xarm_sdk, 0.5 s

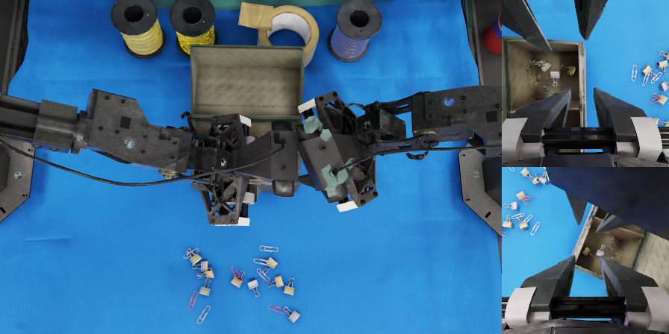R -12 -69 157, -8 59 -80, 90 39 20, 27. L -23 -9 118, 3 -47 -88, -100 1 -4, 27. Camera -159 11 781, 23 -2 -97, 1 -100 2
right.set_servo_cartesian([-12.2, -68.8, 156.6, 166.2, -34.4, 121.1])
right.set_gripper_position(382)
left.set_servo_cartesian([-23.3, -9.4, 118.1, -177.4, -28.1, -91.6])
left.set_gripper_position(378)

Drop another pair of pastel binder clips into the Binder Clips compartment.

right.set_servo_cartesian([-77.9, -68.5, 164.5, 166.6, -33.6, 115.4])
right.set_gripper_position(391)
left.set_servo_cartesian([-76.5, -1.7, 118.2, -180.6, -23.0, -84.7])
left.set_gripper_position(388)
